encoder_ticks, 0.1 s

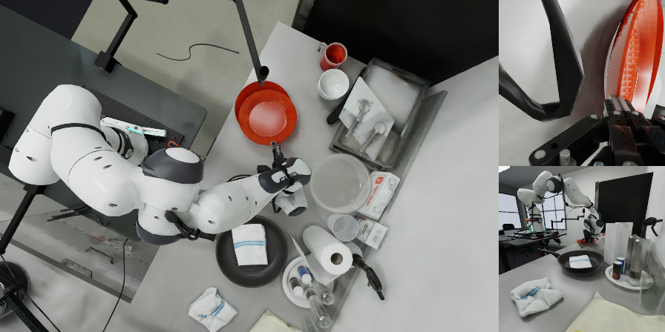R joints -4 67 20 -90 27 122 -52, 485 292 65, -51 60 -62, -40 47 79, 1. Camera 454 127 1080, -2 3 -100, 89 46 0
2003,2808,2281,1029,2358,3434,1452,1

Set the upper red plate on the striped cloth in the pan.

2004,2814,2282,1038,2358,3432,1454,0
